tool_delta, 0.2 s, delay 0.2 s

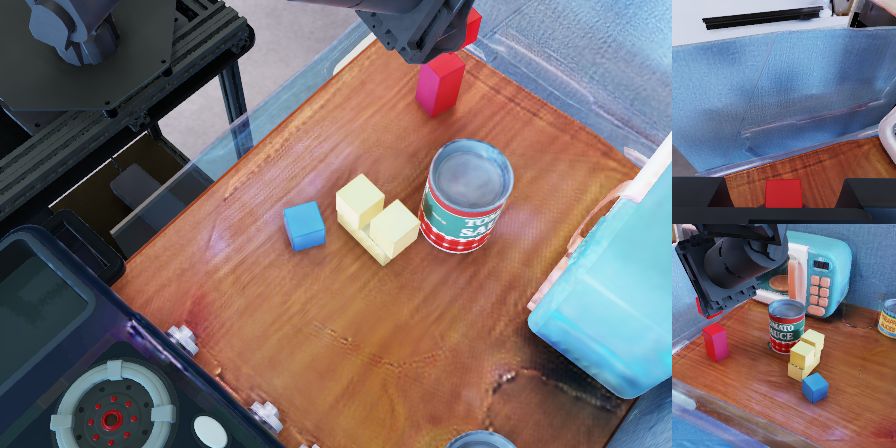R 91 445 407, 71 56 43, 52 -1 -85, 26. Camera 552, 0 89 45, 100 0 0

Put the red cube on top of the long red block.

R475498516500500501474
